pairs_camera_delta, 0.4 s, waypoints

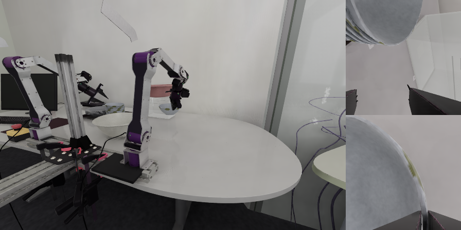R 4 -40 864, -13 73 67, 28 68 -68, 5. L -487 -106 1018, 60 46 65, 48 -86 17, 35. Camera 348, 0 -96 -27

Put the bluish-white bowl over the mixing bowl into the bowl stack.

R: position x=-46 y=-13 z=+11 rotation rx=-0.7 ry=-17.7 rz=-3.7 grip=-5 | L: position x=+58 y=-17 z=-30 rotation rx=-2.8 ry=+11.8 rz=+7.3 grip=+1
